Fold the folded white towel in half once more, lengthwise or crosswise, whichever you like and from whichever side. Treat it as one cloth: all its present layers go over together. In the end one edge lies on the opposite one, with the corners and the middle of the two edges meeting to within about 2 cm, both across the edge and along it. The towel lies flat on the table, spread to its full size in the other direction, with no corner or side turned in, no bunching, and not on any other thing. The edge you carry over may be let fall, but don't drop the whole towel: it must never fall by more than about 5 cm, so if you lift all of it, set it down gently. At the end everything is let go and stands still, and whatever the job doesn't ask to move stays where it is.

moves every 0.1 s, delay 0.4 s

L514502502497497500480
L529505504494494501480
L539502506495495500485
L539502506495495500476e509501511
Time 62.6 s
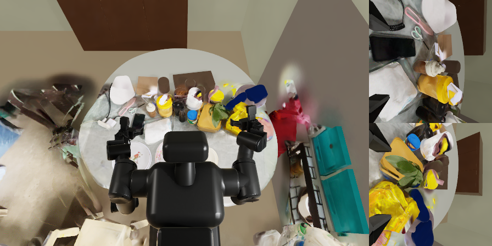C561 R578770410477559577597504525107e564765299 L417799411525557578596496472107e427765288

L538503506494494500479e507501513
L535503506494496501486
L537503507495495500477
L538506507494494501479
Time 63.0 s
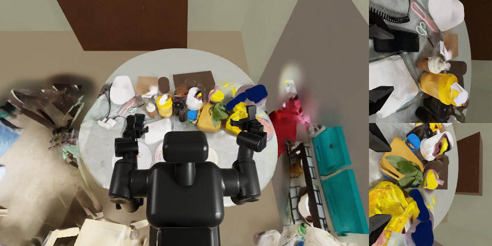C561 R578770410477559577597504525107e564765299 L428803412516565574598495483080e433766292

L537507505494495500487
L535508506494495500477
L534511506494494501479
L532510506494495501486
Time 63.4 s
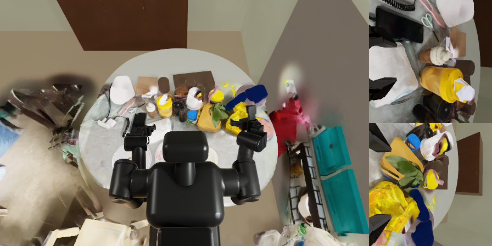C561 R578770410477559577597504525107e564765299 L442806414508572569600496493049e437766298

L531513505494495501492
L530515506494494501495
L528516504494495500500
L518509504497498500500
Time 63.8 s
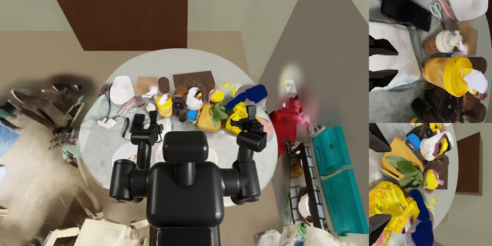C561 R578770410477559577597504525107e564765299 L455810416501578562600497503026e439766305

L513509503497498501500
L512511502497497501500e499497512
L512511502497498500500
L507510502498499501500
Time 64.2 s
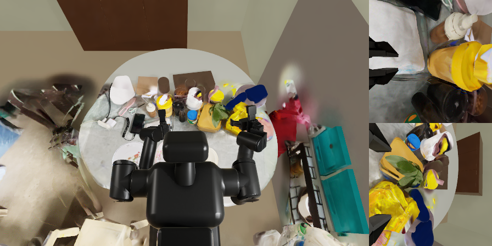C561 R578770410477559577597504525107e564765299 L464816417496582556599498510022e440764311

L508507502498499500500
L508506501498499500500
L507504502499498500500e493497509
L507505501e492497509
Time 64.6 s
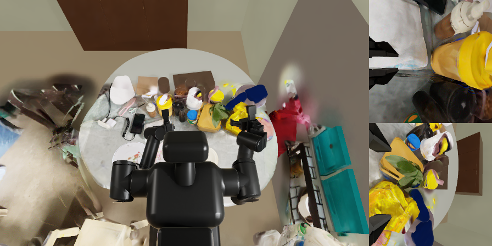C561 R578770410477559577597504525107e564765299 L468820418493585553599499514022e440763316

L502506501499500502500
L503505500498499501500
L504501501
L503500501e494498504
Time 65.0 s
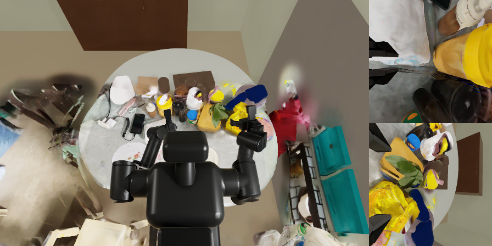C561 R578770410477559577597504525107e564765299 L471823418493586551599499516022e440762318

Le492499504
L497500501
hold
hold
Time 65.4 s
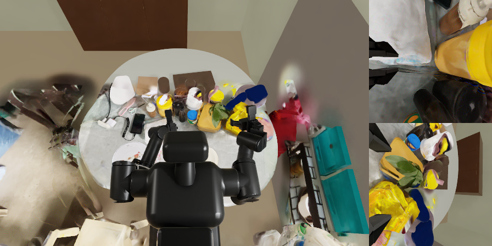C561 R578770410477559577597504525107e564765299 L473824418492587549598499518022e440762320

hold
hold
L500503501
L500506501
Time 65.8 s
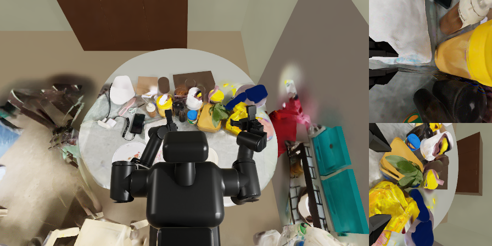C561 R578770410477559577597504525107e564765299 L472824418491587549599500517022e438761321

L499505500
L499505500e486497507
L500507501e483496509
L495506501
L498505500
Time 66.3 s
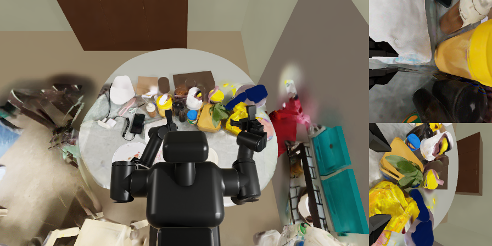C561 R578770410477559577597504525107e564765299 L472825419492587549598500517022e437761321

L500506499
L500505499e490497505
L500505499e488496507
L496505501
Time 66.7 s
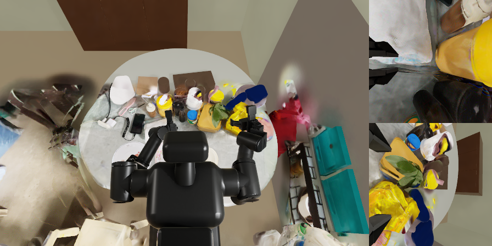C561 R578770410477559577597504525107e564765299 L472827419492587549598500517022e434760323

L498506500
L500506499
L500507498
L500500500
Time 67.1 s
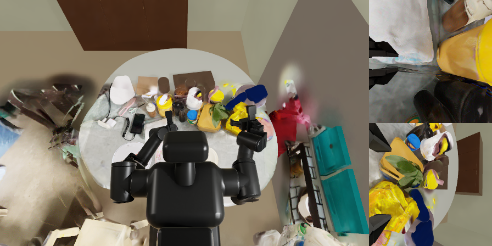C561 R578770410477559577597504525107e564765299 L472829419491587549598500517022e432759325

L500500500500500500500
hold
hold
L500499498
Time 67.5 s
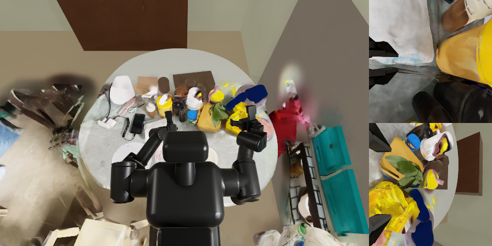C561 R578770410477559577597504525107e564765299 L472829420491586550598500517022e432759325

L500497498
L500498499500500500479
L499499500500500500479
L499500500500500500490e496498502
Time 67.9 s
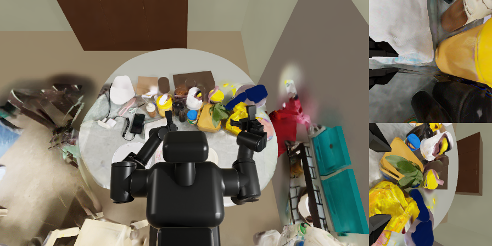C561 R578770410477559577597504525107e564765299 L472829420492586550598500517022e432759326

L499500500500500500492
L499500501500500500492
L499500500500500500492
L500492499503499498492
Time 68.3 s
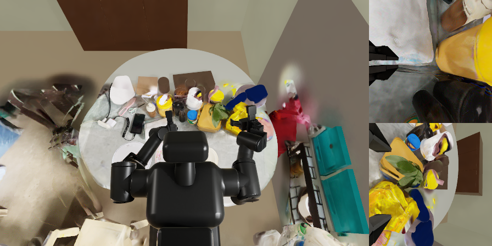C561 R578770410477559577597504525107e564765299 L472829420492586550598499517009e431759325

L501483498505499495492
L500474496508498490492
L498468497511497487492
L495467495510496486492e472502476
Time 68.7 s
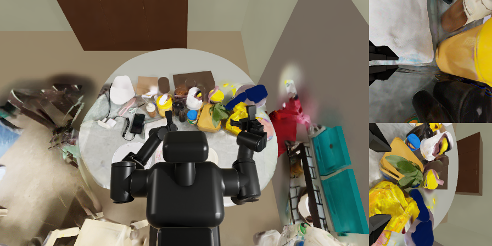C561 R578770410477559577597504525107e564765299 L472827420492585552598498518009e429759324

L493467494507496485492e473500478
L494482496504499492492
L497496497
L500501498
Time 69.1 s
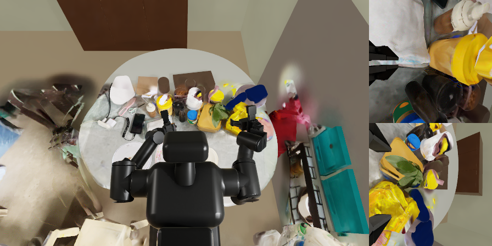C561 R578770410477559577597504525107e564765299 L472814419504578563595478520009e423761317

hold
hold
hold
hold
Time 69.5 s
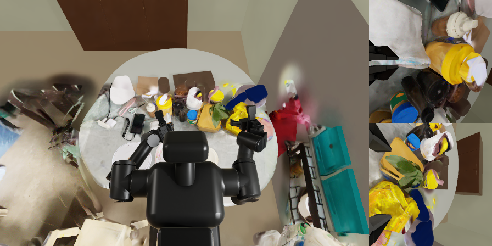C561 R578770410477559577597504525107e564765299 L471809419509575566594471520009e418761313

hold
hold
hold
hold
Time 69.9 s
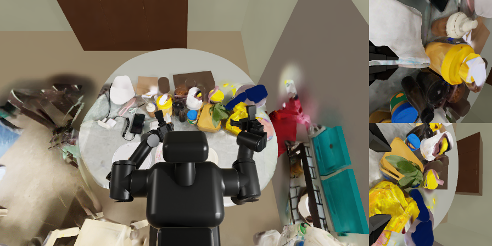C561 R578770410477559577597504525107e564765299 L471809418509575566594471520009e417761311

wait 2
L487494496502499495492
L475488491503497490492
L469492491502496492492
L470499490503497492492
L466504489504496490492
L466508488502496492492
L469514487501497491492
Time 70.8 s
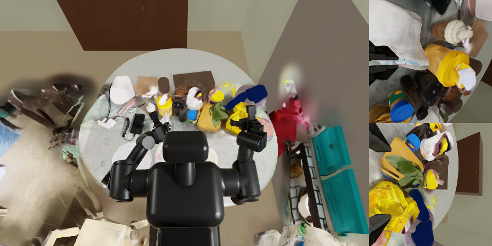C561 R578770410477559577597504525107e564765299 L464805416515571569589460521009e411760306

L470516489502497490492
L472518490500496493492e496498480
L479518492500497494492e501500485
L484516494500497493492
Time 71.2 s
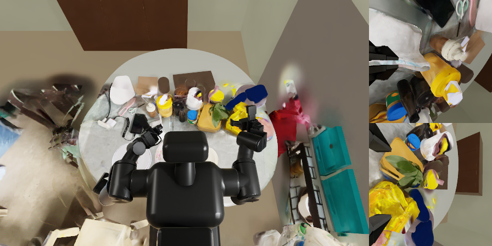C561 R578770410477559577597504525107e564765299 L454806413524563574581445521009e404758296

L485517494499497494492
L488513496500498496492
L493509498
L495508498500499498492
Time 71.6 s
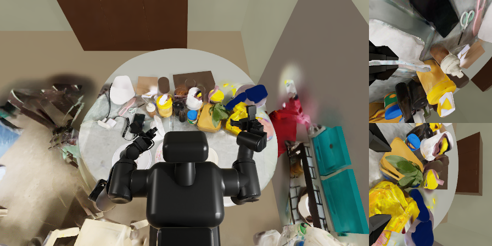C561 R578770410477559577597504525107e564765299 L445812410528559576574437523009e402757290

L495507499500499497492
L494509498500499497492
L495508499
L494509498500499498492
